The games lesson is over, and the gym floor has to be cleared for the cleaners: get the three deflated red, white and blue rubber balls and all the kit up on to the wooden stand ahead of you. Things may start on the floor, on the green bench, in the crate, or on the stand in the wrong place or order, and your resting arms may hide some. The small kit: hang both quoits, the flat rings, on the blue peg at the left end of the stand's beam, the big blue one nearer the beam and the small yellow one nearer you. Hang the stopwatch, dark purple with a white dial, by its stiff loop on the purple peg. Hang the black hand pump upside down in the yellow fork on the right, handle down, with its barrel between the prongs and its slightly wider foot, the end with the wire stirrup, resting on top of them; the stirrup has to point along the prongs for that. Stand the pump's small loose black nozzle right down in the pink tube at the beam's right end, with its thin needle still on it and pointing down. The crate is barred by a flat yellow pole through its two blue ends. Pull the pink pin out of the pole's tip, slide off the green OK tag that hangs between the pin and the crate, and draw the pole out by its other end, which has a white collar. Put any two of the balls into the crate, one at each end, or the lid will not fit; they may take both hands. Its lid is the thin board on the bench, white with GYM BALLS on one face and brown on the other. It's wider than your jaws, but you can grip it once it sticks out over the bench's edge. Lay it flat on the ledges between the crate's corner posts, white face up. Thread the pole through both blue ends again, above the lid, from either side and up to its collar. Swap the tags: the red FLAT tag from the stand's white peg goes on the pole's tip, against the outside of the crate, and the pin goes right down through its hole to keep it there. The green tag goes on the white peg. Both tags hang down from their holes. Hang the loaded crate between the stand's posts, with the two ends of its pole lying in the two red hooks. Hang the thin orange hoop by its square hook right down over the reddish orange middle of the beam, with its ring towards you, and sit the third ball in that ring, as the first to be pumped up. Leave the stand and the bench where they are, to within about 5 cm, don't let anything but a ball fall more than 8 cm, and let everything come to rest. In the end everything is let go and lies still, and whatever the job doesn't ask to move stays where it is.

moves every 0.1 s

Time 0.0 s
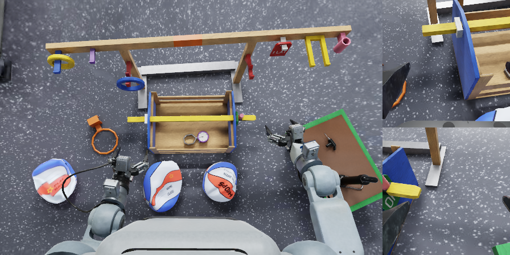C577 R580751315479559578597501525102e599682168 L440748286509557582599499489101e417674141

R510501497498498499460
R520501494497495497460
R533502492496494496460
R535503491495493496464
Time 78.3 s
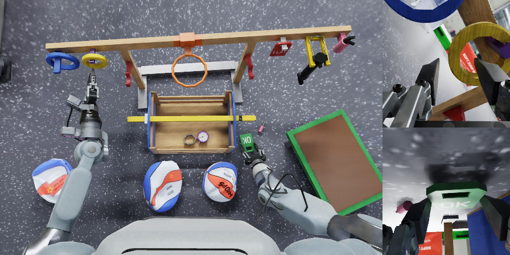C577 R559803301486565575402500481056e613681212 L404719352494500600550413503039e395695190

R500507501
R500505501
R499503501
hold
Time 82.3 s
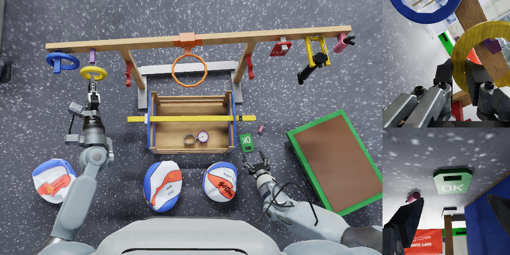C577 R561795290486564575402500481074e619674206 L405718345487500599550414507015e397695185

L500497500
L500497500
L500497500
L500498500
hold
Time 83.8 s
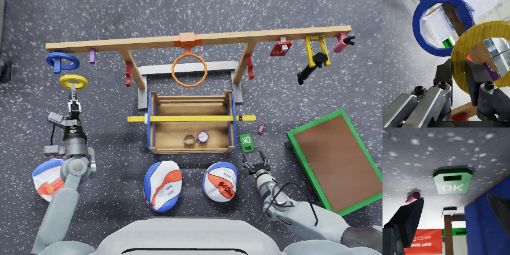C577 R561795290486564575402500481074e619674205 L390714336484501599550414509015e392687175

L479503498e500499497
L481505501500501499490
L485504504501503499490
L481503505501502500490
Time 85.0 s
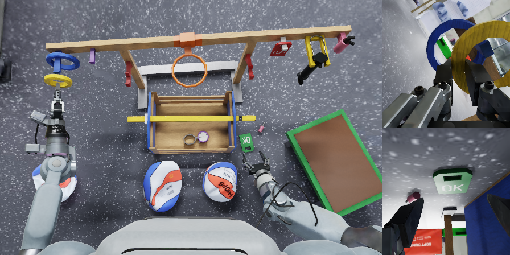C577 R561795290486564575402500481074e619674205 L376716338491497600549413502015e389686178

L495502501
L498501501
hold
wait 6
L500502505
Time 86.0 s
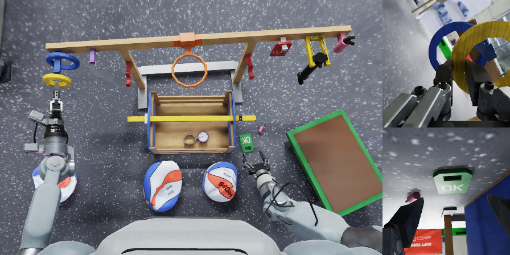C577 R561795290486564575402500481074e619674205 L375716339491497600549413502015e389686179

L501504510501500500490
L501503513
L500502513
L499501514
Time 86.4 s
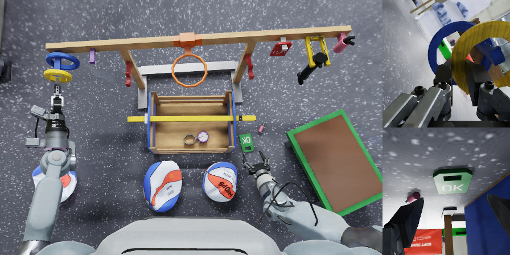C577 R561795290486564575402500481074e619674205 L375717344491496599549413501015e389688184

L500501514
L500501514
L500501513
L500501508
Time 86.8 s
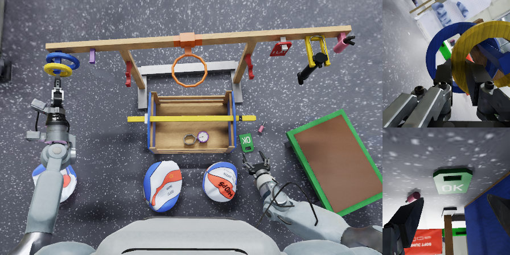C577 R561795290486564575402500481074e619674205 L374717348491496599549413501015e389690188

L500502507
L500503508
L500502508
L501505504
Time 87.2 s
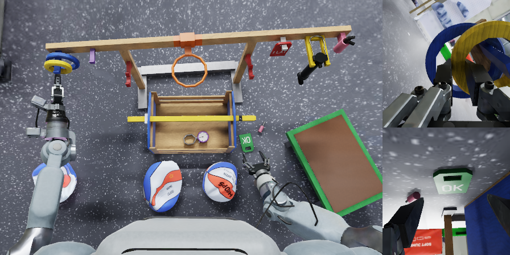C577 R561795290486564575402500481074e619674205 L374717352491496599549413501015e389691191

L501508501
L501510499
L501508500
L501505500
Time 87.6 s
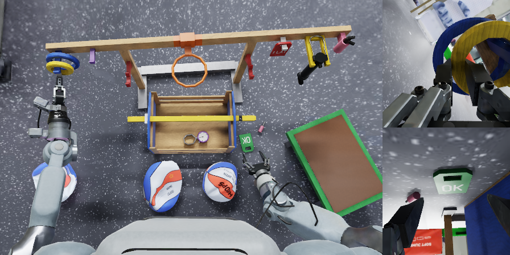C577 R561795290486564575402500481074e619674205 L374720352491496600549413501015e390691192

hold
hold
hold
L501501500500500500520
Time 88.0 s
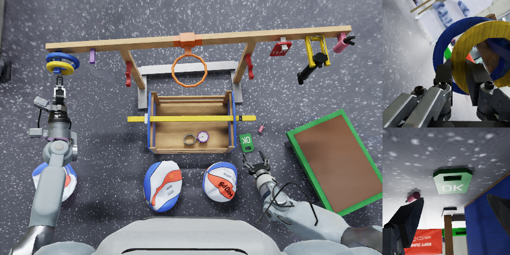C577 R561795290486564575402500481074e619674205 L374720352491496600549413501016e390692192

L501501500500500500520
L500500500500500500516
L500500500
hold
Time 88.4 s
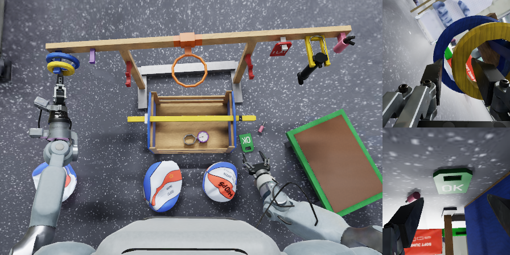C577 R561795290486564575402500481074e619674205 L374720352491496600549413501033e390691191

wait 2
L501500489
L502500477
L503501468
L503500466
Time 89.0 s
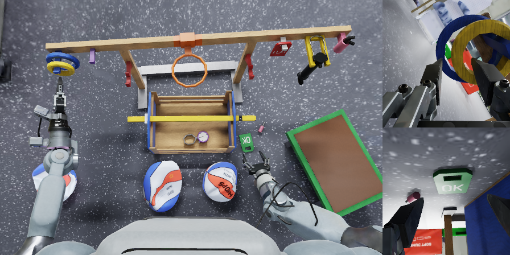C577 R561795290486564575402500481074e619674205 L375721342491496599549413501033e389689185

L505501472499506505511
L508502480498511510511
L506503488498512513508
L507506491497512514500
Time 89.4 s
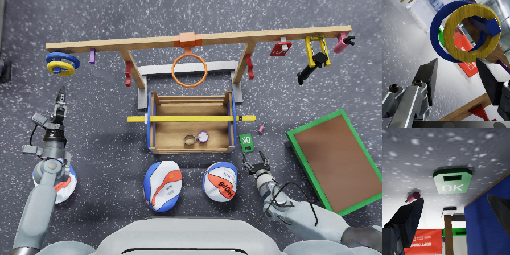C577 R561795290486564575402500481074e619674205 L379721335506498600561421495044e384682180

L507507493496513514500
L507506493497514514500
L507506493497513514500e484484506
L507507493497513514500e485484506
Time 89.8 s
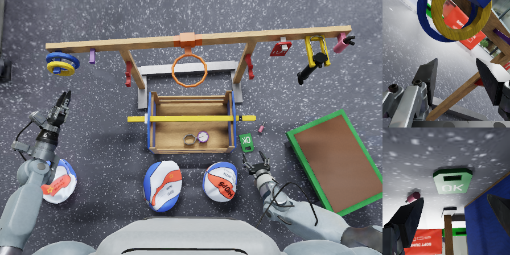C577 R561795290486564575402500481074e619674205 L383723333525505597574435484044e376674182

L506504494497513514500
L505505494497513514500
L508505493497513514500
L508507493497513514500
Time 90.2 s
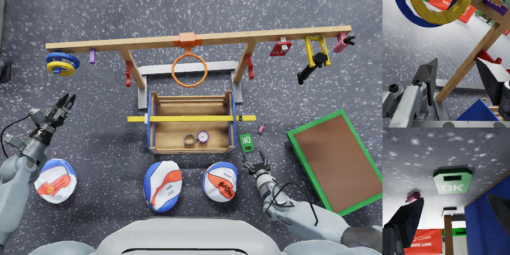C577 R561795290486564575402500481074e619674205 L386724330541516590582450471044e369666186

L509505494497513514500
L508506494497513514500
L510505494497513513500
L510507494497513513500
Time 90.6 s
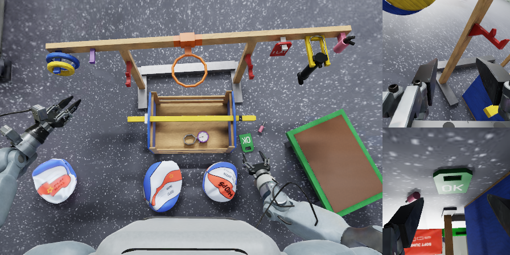C577 R561795290486564575402500481074e619674205 L390727328553529579583466457044e364658191

L512507494497513514500
L512506495497513514500
L514505495497514513500
L515505495497514513500
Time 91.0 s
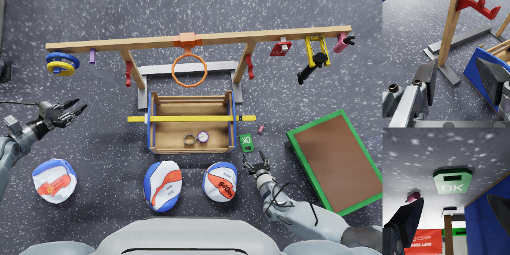C577 R561795290486564575402500481074e619674205 L395730325560545566579480442044e360651197

L514505496498513514500
L515505496498513513500
L515505495497513513500
L515504495497514513500
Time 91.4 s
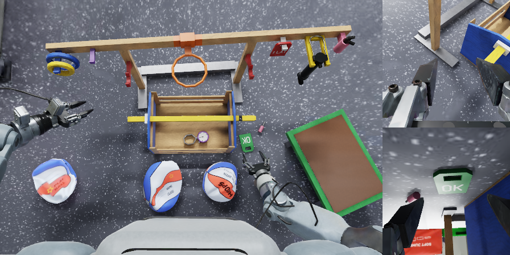C577 R561795290486564575402500481074e619674205 L400734323561560552569492428044e358648203

L515503496498514513500
L515503497498513513500
L515503496497513513500
L516503496498514513500
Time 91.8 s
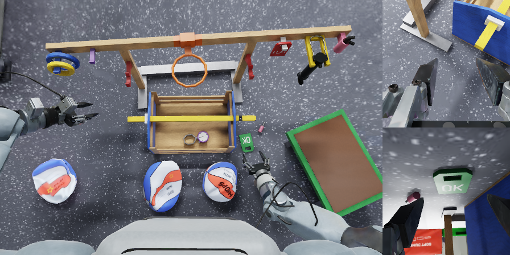C577 R561795290486564575402500481074e619674205 L404737320556574537555501416044e359649208

L520504497498514513500
L523505497497513513500
L528506498497513512500
L532508499497514512500
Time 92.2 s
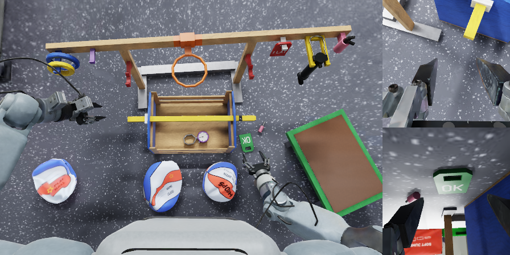C577 R561795290486564575402500481074e619674205 L412741319545586523537505407044e361654215

L535509500496513512500
L537508501496512511500
L538509500497512511500
L537510500497512511500
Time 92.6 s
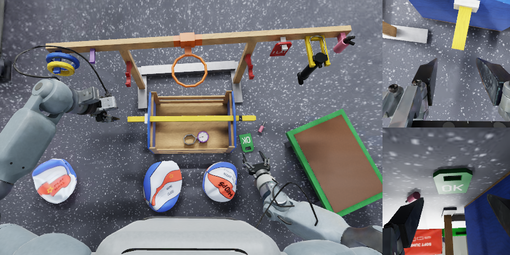C577 R561795290486564575402500481074e619674205 L425746318532594510519504402044e367662228

L537511499496512510500
L534510500496511510500
L520507500498506506500
L513510501499503503500
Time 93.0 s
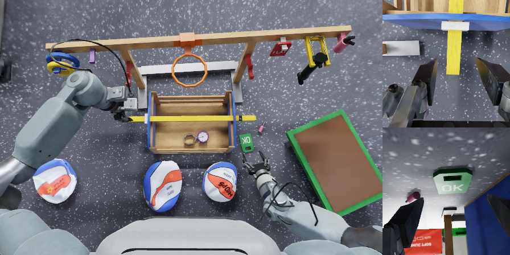C577 R561795290486564575402500481074e619674205 L436750319522598503506502400044e374667240

L508515500499503504500e506498514
L512515498498503503500e507497515
L507511500499502503500
L504510501
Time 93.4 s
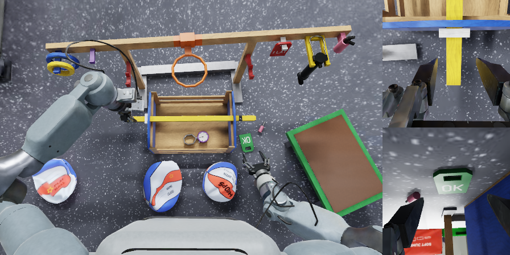C577 R561795290486564575402500481074e619674205 L440755318518598500502500400044e376667244

L502510500
L500509500
L501509499e500497503
L501508500e499496503
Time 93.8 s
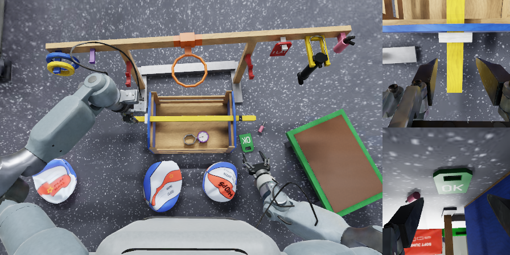C577 R561795290486564575402500481074e619674205 L441758319518598501502500400044e377668245

L499508500
L499506500
L501503499
hold
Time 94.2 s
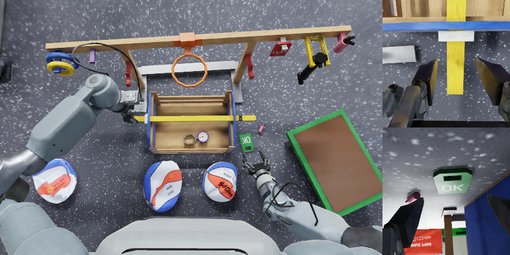C577 R561795290486564575402500481074e619674205 L441760319517598501502500400044e378668246

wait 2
L502509500
L504516500
L504520499
L503520500
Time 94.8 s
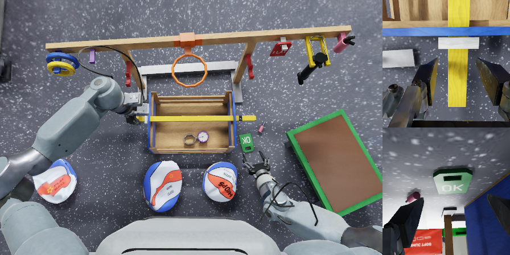C577 R561795290486564575402500481074e619674205 L442765319518598501502500400044e379670246

L501512500500500500466
L500504499500500500466
L499500500500500500476
L499500500500500500489
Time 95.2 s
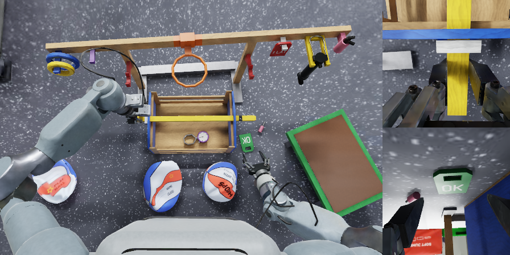C577 R561795290486564575402500481074e619674205 L443768319518598501502500400022e380671246

L499500500500500500489
L499500500500500500489
L491500500
L482500500
L474500501
L473500501
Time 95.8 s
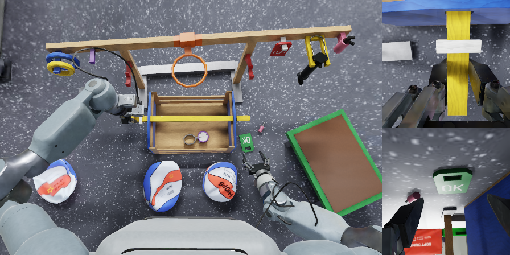C577 R561795290486564575402500481074e619674205 L436768319518598500502500400022e378669244

L472500500
L471500500
L474500501
L478500501
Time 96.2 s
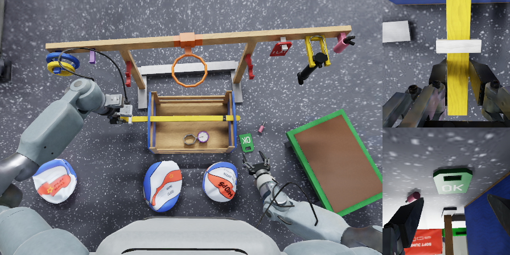C577 R561795290486564575402500481074e619674205 L425768318518598500502500400022e374666241

L489499500
L496499500
L501500501500500500537
L501500501500500500537
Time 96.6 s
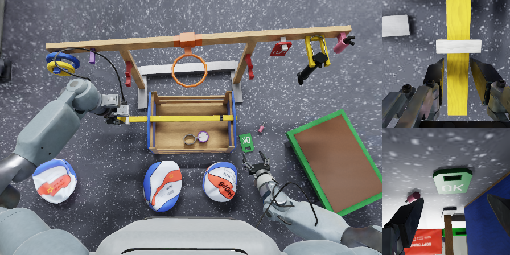C577 R561795290486564575402500481074e619674205 L423768318518598500502500400039e373666240

L501500501500500500528
L500499500500500500509
hold
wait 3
L509500500
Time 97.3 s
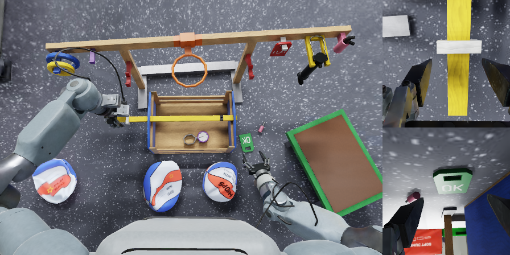C577 R561795290486564575402500481074e619674205 L423768318517598500502500400057e374666241

L519500500
L529500500
L532500499
L533500499
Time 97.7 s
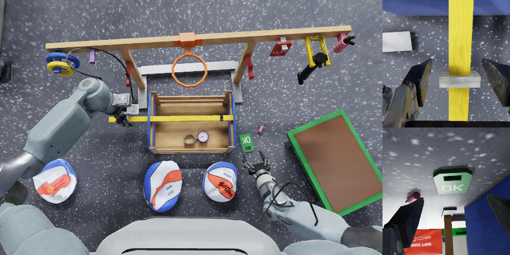C577 R561795290486564575402500481074e619674205 L434768319517598501503500400057e377669243

L533501499
L528501499
L524500499
L513500499
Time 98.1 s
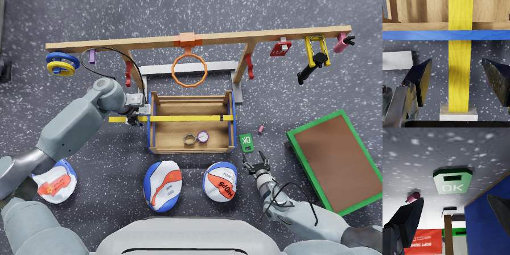C577 R561795290486564575402500481074e619674205 L444768319518598500502500400057e381671247

L506500499
L500501499500500500460
L500501499500500500460
L500501500500500500460
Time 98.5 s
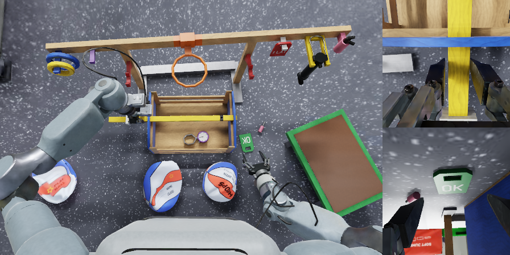C577 R561795290486564575402500481074e619674205 L445768319518598500502500400026e381672247

L500501500500500500473
L500500500500500500479
L500500500500500500479
L500500500500500500479
L489499501
L479499501
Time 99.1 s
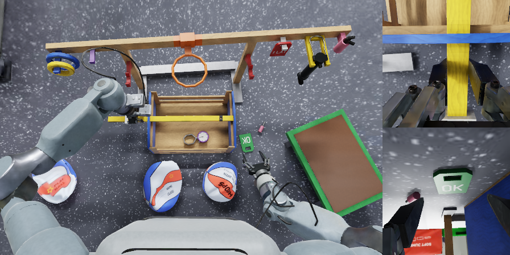C577 R561795290486564575402500481074e619674205 L444768319518598500502500400022e381671247

L468499501
L466499501
L464499501
L465499501
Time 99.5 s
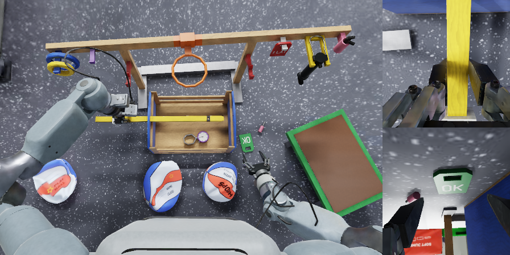C577 R561795290486564575402500481074e619674205 L429768319518598500502500400022e375667242

L465499501
L465500501
L464500501
L464499501
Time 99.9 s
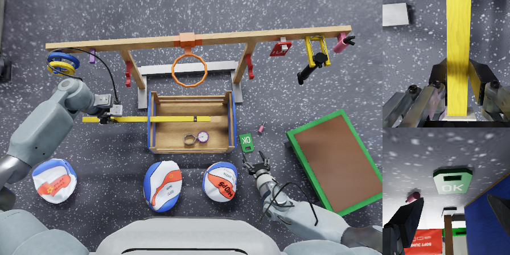C577 R561795290486564575402500481074e619674205 L415768318518598500501500400022e371664239

L464499501
L464499501
L464500500
L464499499
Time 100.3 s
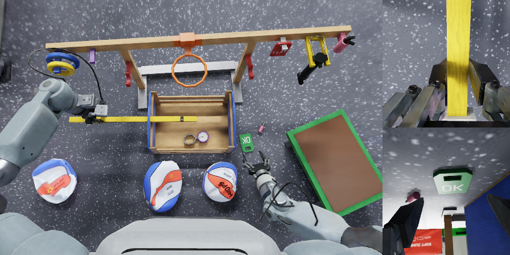C577 R561795290486564575402500481074e619674205 L401768318518598500501500400022e369661236

L464499499
L463500499500498500490
L463500498
L463499499
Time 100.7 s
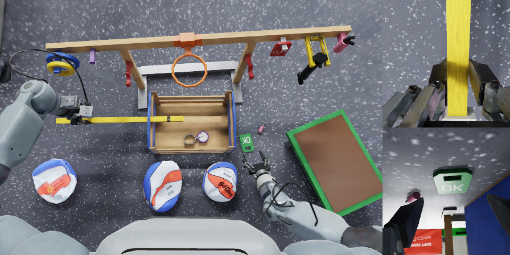C577 R561795290486564575402500481074e619674205 L387768317518598501502500400022e367658234

L464499499
L464499499
L463498498500498500490
L462498498
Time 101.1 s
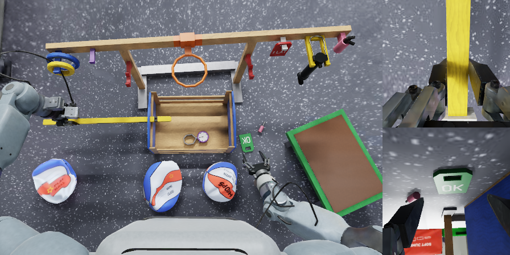C577 R561795290486564575402500481074e619674205 L374768316518598501503500400022e366657233

L462498498
L463498499
L463499498499498500490
L465499498
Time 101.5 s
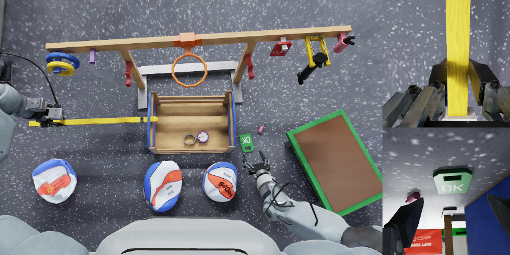C577 R561795290486564575402500481074e619674205 L359768315518598500504500400022e366656235

L478499500
L481498500
L483499501
L481499499
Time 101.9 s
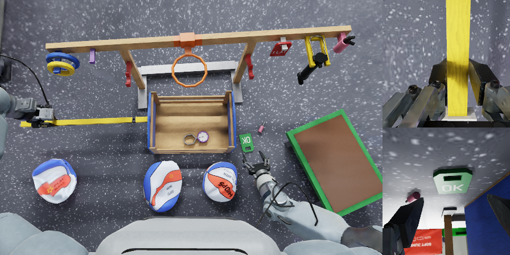C577 R561795290486564575402500481074e619674205 L352768314518598500504500400022e367657237

L485499499
L488499500
L490499501
L491499500
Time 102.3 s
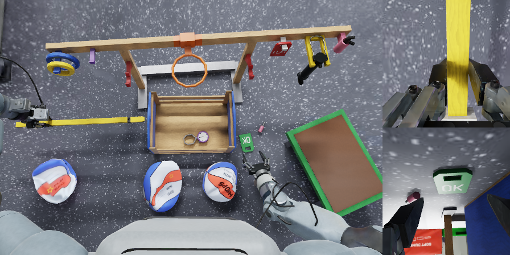C577 R561795290486564575402500481074e619674205 L347768314518598501505500400022e368657239

L492499500e499496502
L492499500
L492499500
L494499500
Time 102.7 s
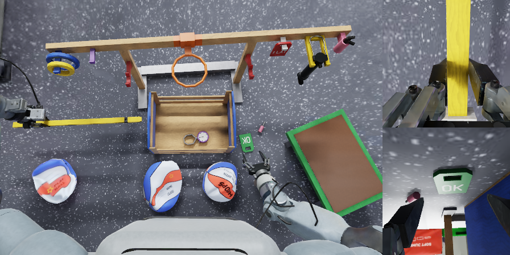C577 R561795290486564575402500481074e619674205 L344768314518598500505500400022e368656240

L498499500
hold
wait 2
L496503501500493500490
L492506501500486500490
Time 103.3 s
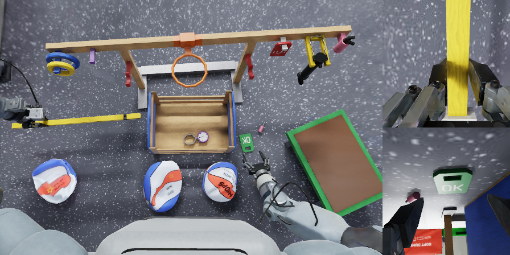C577 R561795290486564575402500481074e619674205 L343769314518598502512500401022e369657241

L488508500500482500490
L486509500500480500490
L490511500500480501490
L494513500500480501490
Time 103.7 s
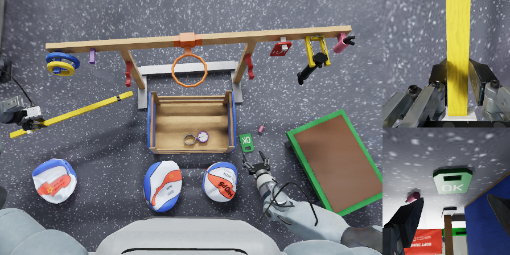C577 R561795290486564575402500481074e619674205 L338773314516599507539500408022e370659240

L504516499500481500490
L512518499500481500490
L522521498500483499490
L527522497500484499490
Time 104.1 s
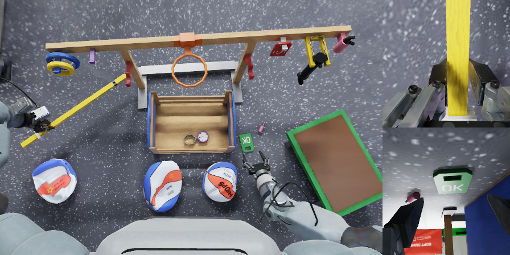C577 R561795290486564575402500481074e619674205 L343780314513599511564500423022e369662235

L530522498500486500490
L532520501500487500490
L534517506500488499490
L535516509500488499490
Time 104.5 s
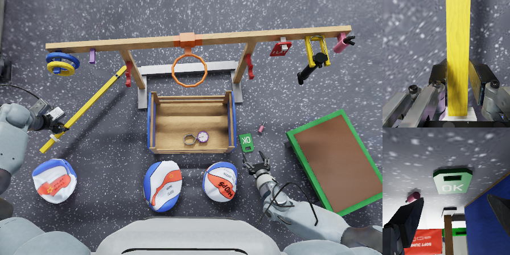C577 R561795290486564575402500481074e619674205 L355788315510599513578500438022e371667232

L533513514501489500490
L532510518501491500490
L528512517500493499490
L522514515500494499490
